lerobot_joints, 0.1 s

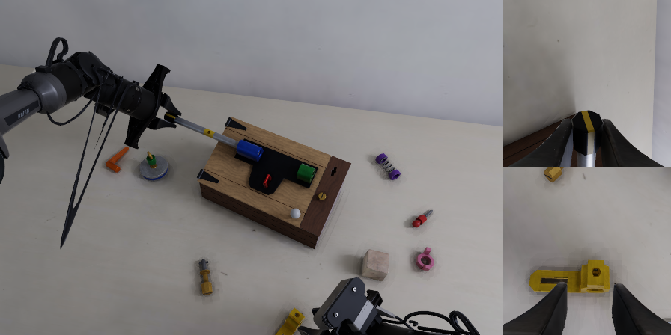R joints 14 89 -13 -76 -37 39, 192 -126 60, 27 65 -71, 86 -50 -13, 31. L joints 0 123 -95 -35 43 -48, 523 209 122, 45 -40 -80, 79 -24 56, 20. Camera 9 -63 697, 59 12 -80, 20 -98 0
{"right_j1.pos": 13.6, "right_j2.pos": 88.6, "right_j3.pos": -13.1, "right_j4.pos": -75.7, "right_j5.pos": -36.6, "right_j6.pos": 38.6, "right_grip.pos": 31, "left_j1.pos": -0.4, "left_j2.pos": 123.3, "left_j3.pos": -94.6, "left_j4.pos": -35.2, "left_j5.pos": 43.3, "left_j6.pos": -48.2, "left_grip.pos": 20}

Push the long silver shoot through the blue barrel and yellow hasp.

{"right_j1.pos": 15.6, "right_j2.pos": 93.2, "right_j3.pos": -13.6, "right_j4.pos": -67.2, "right_j5.pos": -37.9, "right_j6.pos": 30.6, "right_grip.pos": 32, "left_j1.pos": -0.4, "left_j2.pos": 123.3, "left_j3.pos": -94.6, "left_j4.pos": -35.2, "left_j5.pos": 43.3, "left_j6.pos": -48.2, "left_grip.pos": 0}
